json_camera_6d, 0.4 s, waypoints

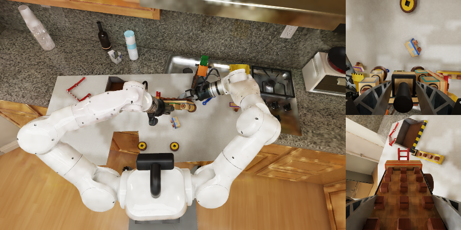R 54 -81 1026, -87 22 44, 46 4 89, 78. L -32 -22 952, 36 14 92, -93 -5 37, 31. Camera 1085, 2 -48 -88
{"right": {"position": [0.054, -0.081, 1.026], "rotation": [-0.182, -0.974, 0.132, 0.456, 0.036, 0.889], "gripper": 0.078}, "left": {"position": [-0.032, -0.022, 0.952], "rotation": [-0.098, 0.988, -0.116, -0.928, -0.049, 0.368], "gripper": 0.031}}

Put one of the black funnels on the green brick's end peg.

{"right": {"position": [0.054, -0.081, 1.026], "rotation": [-0.182, -0.975, 0.128, 0.460, 0.031, 0.888], "gripper": 0.036}, "left": {"position": [-0.026, -0.040, 0.953], "rotation": [-0.083, 0.996, -0.024, -0.900, -0.065, 0.431], "gripper": 0.000}}
